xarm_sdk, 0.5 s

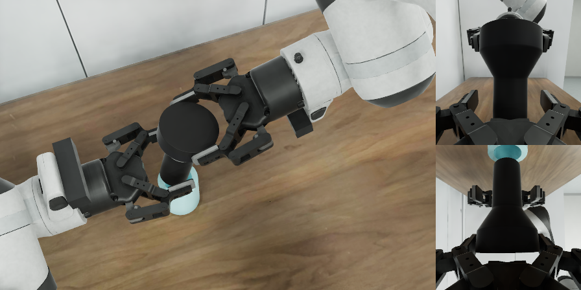R 483 -8 216, -1 96 -26, -100 -1 0, 79. L 485 8 145, 0 -100 5, -100 0 1, 85. Camera 154 73 827, 43 -16 -89, -35 -94 0
right.set_servo_cartesian([483.4, -8.1, 215.8, 179.4, 74.7, -90.2])
right.set_gripper_position(786)
left.set_servo_cartesian([484.7, 8.1, 144.6, 9.7, -87.3, 80.4])
left.set_gripper_position(850)

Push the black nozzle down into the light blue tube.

right.set_servo_cartesian([481.7, -5.0, 199.1, 179.2, 74.6, -90.3])
right.set_gripper_position(386)
left.set_servo_cartesian([481.6, 14.9, 106.3, 177.4, -85.2, -87.2])
